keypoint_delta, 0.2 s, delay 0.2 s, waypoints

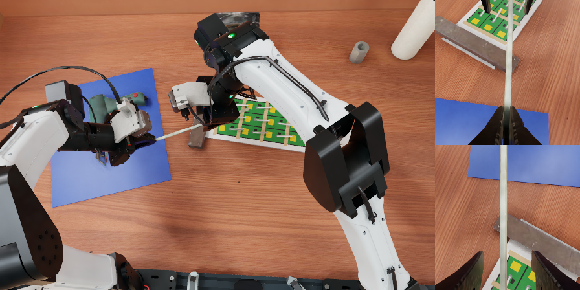R -79 639 319, -45 88 -14, -30 0 95, 45. L -201 645 274, 68 70 22, 31 0 -95, 5. Camera 748, -7 93 37, 100 8 0

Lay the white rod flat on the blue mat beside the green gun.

R510485499499501505501501496 L500499500497502506500501496
